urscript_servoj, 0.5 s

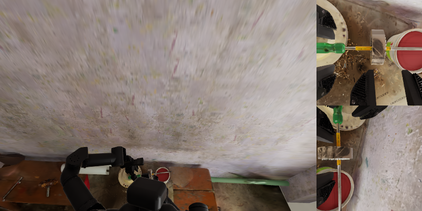R joints 0 -10 51 -129 -51 53 -83, 321 29 160, 73 0 -68, 11 -99 12, 56. L joints 78 132 56 -117 64 44 -22, 346 139 132, -7 -30 -95, -99 -10 10, 49. Camera -65 -45 1390, 69 2 -73, 4 -100 0
servoj([0.0008, -0.1809, 0.8980, -2.2448, -0.8815, 0.9195, -1.4428]) # right
rq_move(81) # right
servoj([1.3688, 2.3070, 0.9753, -2.0400, 1.1099, 0.7616, -0.3822]) # left
rq_move(103) # left

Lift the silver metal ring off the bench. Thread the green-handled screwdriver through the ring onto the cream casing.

servoj([0.1372, -0.1856, 0.7117, -2.5207, -0.9847, 1.1646, -1.5086]) # right
rq_move(1) # right
servoj([1.2407, 2.1612, 0.9371, -2.1748, 1.0678, 0.8046, -0.4568]) # left
rq_move(0) # left
